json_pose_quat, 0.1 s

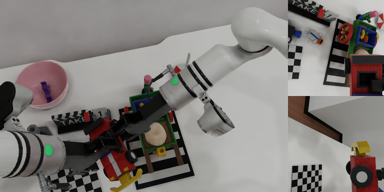R 318 75 237, -19 84 -51, -10 50 86, 30. L 280 101 260, 11 -50 -86, 20 -84 51, 59. Camera 111 68 804, 45 -11 -89, -25 -97 0
{"right": {"position": [0.318, 0.075, 0.237], "rotation": [0.058, 0.093, -0.864, -0.492], "gripper": 0.030}, "left": {"position": [0.280, 0.101, 0.260], "rotation": [0.265, 0.958, 0.111, 0.024], "gripper": 0.059}}

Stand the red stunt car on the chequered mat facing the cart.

{"right": {"gripper": 0.000}, "left": {"position": [0.280, 0.098, 0.255], "rotation": [0.264, 0.958, 0.110, 0.023], "gripper": 0.060}}
